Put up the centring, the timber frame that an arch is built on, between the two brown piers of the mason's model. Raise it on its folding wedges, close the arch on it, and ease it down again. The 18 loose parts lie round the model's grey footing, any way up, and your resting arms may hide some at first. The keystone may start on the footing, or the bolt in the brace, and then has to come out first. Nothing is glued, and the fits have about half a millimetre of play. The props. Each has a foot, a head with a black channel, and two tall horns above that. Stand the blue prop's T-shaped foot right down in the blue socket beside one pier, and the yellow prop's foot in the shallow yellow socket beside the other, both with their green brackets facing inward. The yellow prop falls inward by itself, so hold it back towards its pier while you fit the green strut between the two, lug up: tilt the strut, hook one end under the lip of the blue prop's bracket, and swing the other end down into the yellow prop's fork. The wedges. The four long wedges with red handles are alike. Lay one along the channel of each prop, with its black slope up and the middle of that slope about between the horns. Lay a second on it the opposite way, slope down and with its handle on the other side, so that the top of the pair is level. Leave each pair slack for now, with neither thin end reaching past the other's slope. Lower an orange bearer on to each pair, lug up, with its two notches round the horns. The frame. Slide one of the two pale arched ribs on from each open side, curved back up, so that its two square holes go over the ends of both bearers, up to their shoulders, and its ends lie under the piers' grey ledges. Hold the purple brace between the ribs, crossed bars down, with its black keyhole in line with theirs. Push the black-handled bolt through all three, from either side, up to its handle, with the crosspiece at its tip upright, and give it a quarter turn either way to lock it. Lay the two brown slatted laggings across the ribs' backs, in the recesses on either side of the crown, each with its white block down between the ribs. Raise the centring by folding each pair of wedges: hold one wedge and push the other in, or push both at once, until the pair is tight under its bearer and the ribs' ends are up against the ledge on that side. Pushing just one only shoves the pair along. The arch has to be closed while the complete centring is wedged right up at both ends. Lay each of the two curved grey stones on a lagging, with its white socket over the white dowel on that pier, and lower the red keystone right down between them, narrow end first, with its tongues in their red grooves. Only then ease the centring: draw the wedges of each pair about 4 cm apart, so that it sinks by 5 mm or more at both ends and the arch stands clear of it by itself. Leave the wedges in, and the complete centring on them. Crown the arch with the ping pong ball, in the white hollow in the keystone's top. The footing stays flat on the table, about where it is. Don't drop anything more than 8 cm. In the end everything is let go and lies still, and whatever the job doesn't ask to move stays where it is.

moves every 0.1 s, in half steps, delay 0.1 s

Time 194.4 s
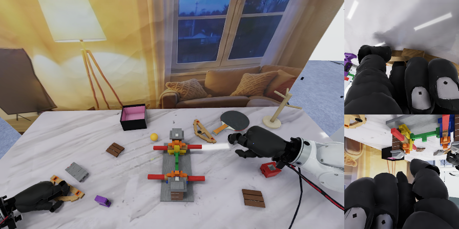C544 R553606317438578511536541416019e613524248 L399652294571570495508499600014e380560219

hold
hold
L498500501500500500489
L498500501500500500489
L498500501500500500490
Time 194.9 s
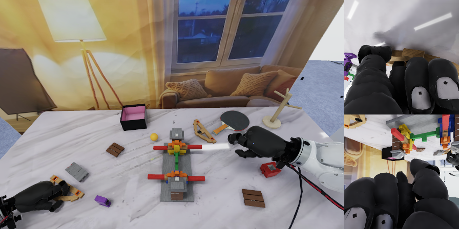C544 R553606317438578511536541416019e613524248 L399652294571570495508499600014e380560219

hold
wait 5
L506474501497496500490
L510448503495494496490
L527432508487488492490
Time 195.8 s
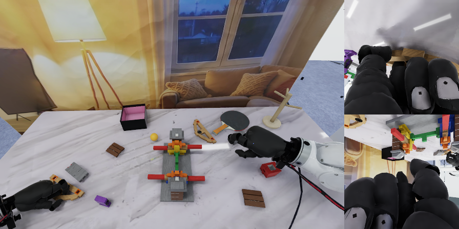C544 R553606317438578511536541416019e613524248 L400649295572570495506501600014e379557218

L545432515479480488490
L558434516477480485490
L556440519477480485490
L556444519477480485490
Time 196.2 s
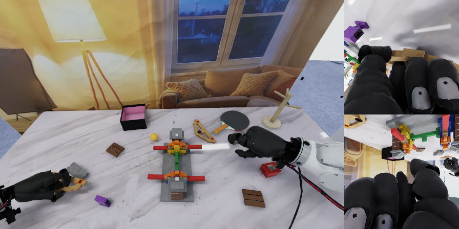C544 R553606317438578511536541416019e613524248 L408636298578562496491517598014e375545215

L556446519478480486490
L556452519478478486490
L556454519477478485490
L556460519477480485490
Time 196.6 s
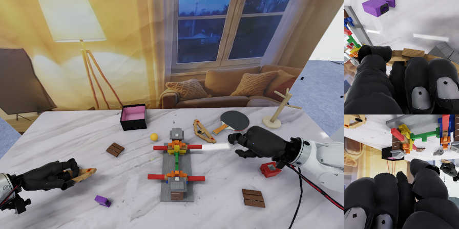C544 R553606317438578511536541416019e613524248 L419627302585553501477536591014e374539213

L555462522480478485490
L557464521480478485490
L557466518477480485490
L557470521477478485490
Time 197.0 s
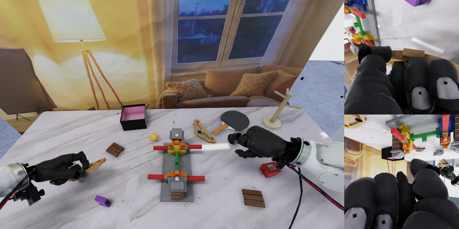C544 R553606317438578511536541416019e613524248 L429620307590544507467554578014e374538214

L558472523478478483490
L559474522478478483490
L559476522478478483490
L559476522478480483490
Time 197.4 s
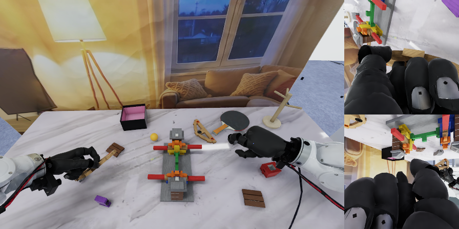C544 R553606317438578511536541416019e613524248 L441615312592535518462572557014e375543217

L557478521477480485490
L558478523478478486490
L558480523480478485490
L559482522478478483490
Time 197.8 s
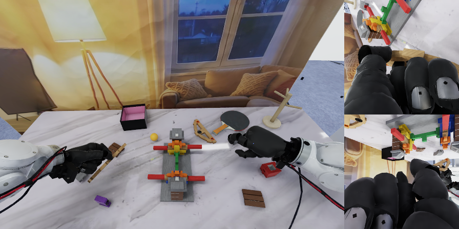C544 R553606317438578511536541416019e613524248 L451613315592530527461584539014e377549222

L557486521478478483490
L559488522478478483490e531558530
L555492522477478485490e535558532
L557496521477478485490
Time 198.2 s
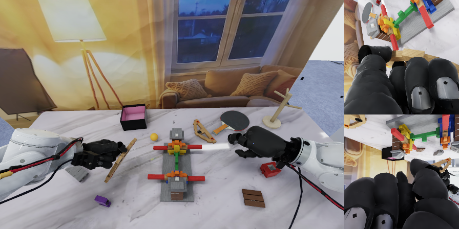C544 R553606317438578511536541416019e613524248 L462611320589525539466593517014e382558228

L555500522477478485490
L555500522478478483490
L553504523478478483490
L555510522477476485490e540522543
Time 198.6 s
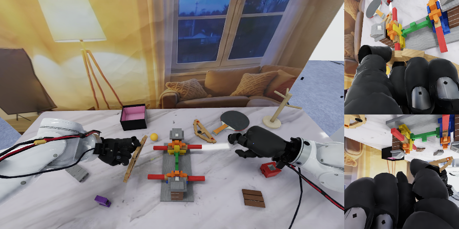C544 R553606317438578511536541416019e613524248 L474612324583523550478597493014e392569236

L555514522477476485490e542518542
L554520521478478486490
L551522520478480486490
L534514513486488490490
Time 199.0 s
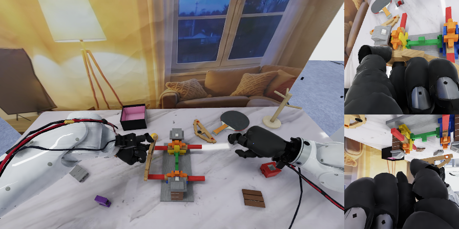C544 R553606317438578511536541416019e613524248 L484616329576524560491596473014e400573243

L524514510490490493490
L523520508491490494490
L526520506491492494490
L520518503491494494490
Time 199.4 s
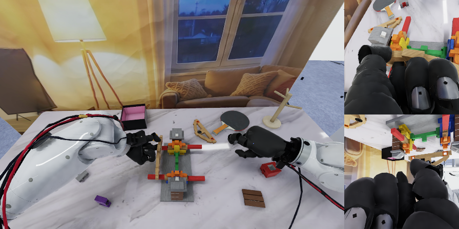C544 R553606317438578511536541416019e613524248 L489618331573524564497595468014e405576246

L511510502495496496490
L507510500
L509512499
L508516497
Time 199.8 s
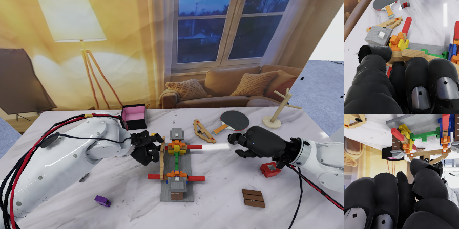C544 R553606317438578511536541416019e613524248 L491621331572525565499594465014e408578247

L508516497
L508516497
L508512497
L503506498
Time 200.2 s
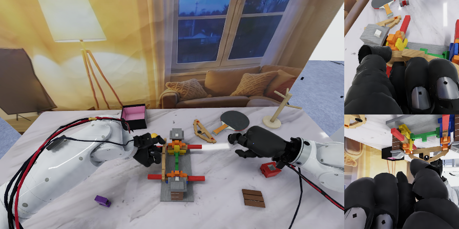C544 R553606317438578511536541416019e613524248 L492623331572525565499594465014e409578247

hold
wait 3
L502502499497502500490
L504504499
L508502501
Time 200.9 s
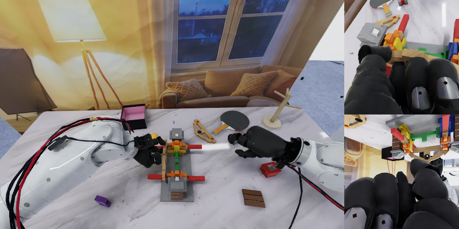C544 R553606317438578511536541416019e613524248 L493624331572525564499593464014e409579247

L512500499
L513498501
L513498501
L516500501
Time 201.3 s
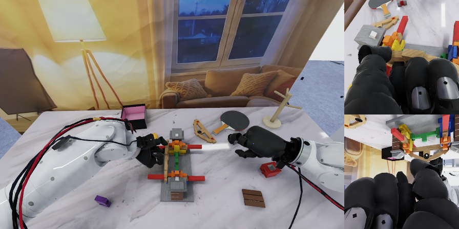C544 R553606317438578511536541416019e613524248 L495624331573526564499593463014e410579248

L513500501
L513498501
L513500501
L514500500
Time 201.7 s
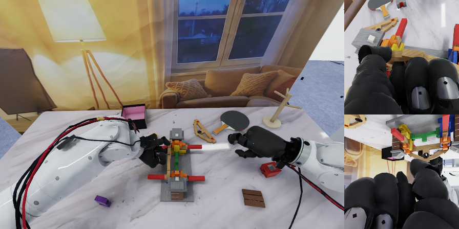C544 R553606317438578511536541416019e613524248 L497624331573526564499593464014e412580248

L507500500
hold
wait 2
L502500499500500500514
hold
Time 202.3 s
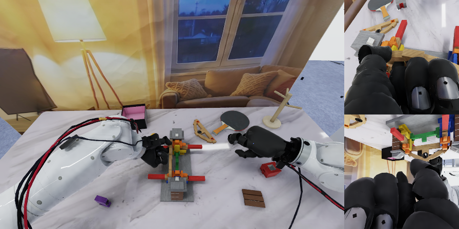C544 R553606317438578511536541416019e613524248 L498624331572525564499593464014e413580249

L502500499500500500496
L502500499500500500491
hold
hold
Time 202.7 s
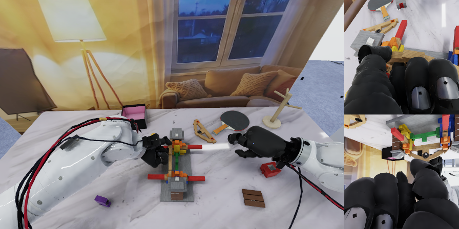C544 R553606317438578511536541416019e613524248 L498624331572525564499593464014e413580249

hold
hold
L500500500500500500507
L500500500500500500507
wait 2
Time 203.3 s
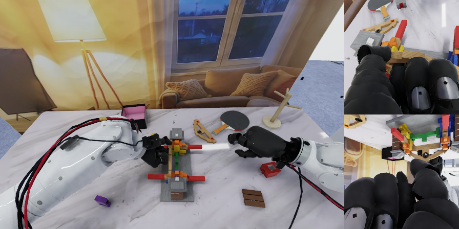C544 R553606317438578511536541416019e613524248 L499624331572525564499593464016e413580249

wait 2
L492498499
L483496497
L473496497
L469496498
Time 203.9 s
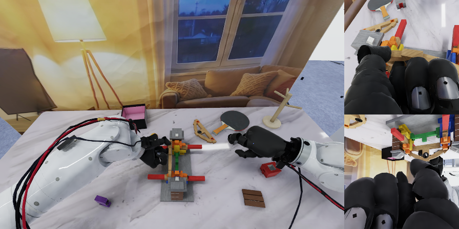C544 R553606317438578511536541416019e613524248 L497624330573525564499593464016e412580248

L477498499
L482498498
L483498497
L480498499
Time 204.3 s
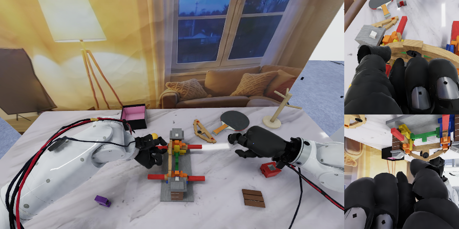C544 R553606317438578511536541416019e613524248 L493624330572525564499593464016e409579246

L480498499
L482498498
L482498498
L487498499
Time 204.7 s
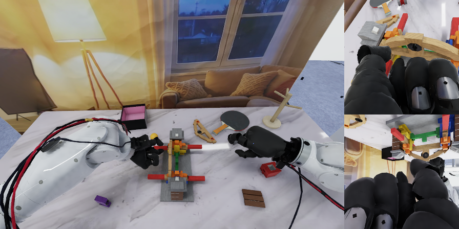C544 R553606317438578511536541416019e613524248 L490623329572525564499593464016e407578245

L493498500
hold
L497500502
L495500503
L497500502
L497500502
L497498502
L497498502
L497500502
L497500502
L497498502
L497498502
L497500502
L497500502
L497498502
L497498502
L497500502
L497500502
L497498502
L497498502
L497500502
L497500502
L497498502
L497498502
L497500502
R498516518495514503500 L473496490510498493500
R495530535490526507500 L451492479521496485500
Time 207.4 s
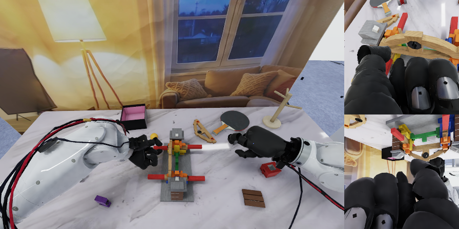C544 R554607318438577512534540415019e613525248 L489622329573523564501594465016e404577243

R488540535489528508500 L429498469526494484500
R489540537489530508500 L429498462527494483500
R489542537489530508500 L428500460526494481500
R488540538489530508500 L429502459526494481500
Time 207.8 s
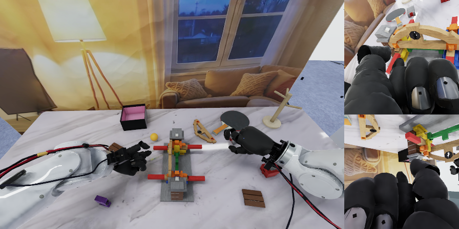C544 R553615328437574522508534406019e610531252 L476619323572495570517598488016e391574227

R488540538489530508500 L433502464524494485500
R488540538490530510500 L439502465521494485500
R487540536490530510500 L449502473518496487500e482482457
R485540538487530509500 L455506478514496492500e489490464
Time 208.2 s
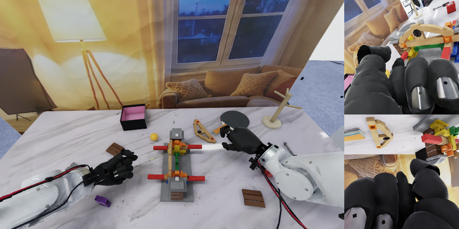C544 R551621335438572530486527405019e606537256 L466618317568476569529596505016e384569217

R486538539487530509500 L470506489507496495500
R487538541490530510500 L487506495
R486538539490530510500e474546511 L494502502
R486540539490532510500e471548511 L495500503
